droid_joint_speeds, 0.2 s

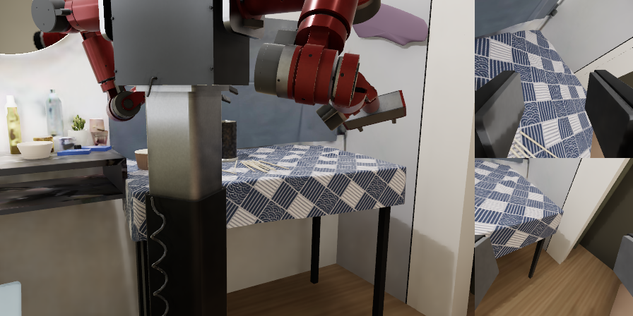R joints 53 -92 78 117 -49 -13 -155, 297 -432 205, 95 1 -33, 11 -95 28, 78. L joints -98 -107 121 -107 9 53 -44, 585 172 270, 81 -46 -35, -12 -73 68, 41. Camera -817 -560 295, 88 44 -18, 45 -89 0

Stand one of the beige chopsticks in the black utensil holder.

[0.00, 0.00, 0.00, 0.00, 0.00, 0.00, 0.00, 0.00, 0.17, 0.00, 0.19, 0.13, -0.05, -0.65, -0.26, 0.49]
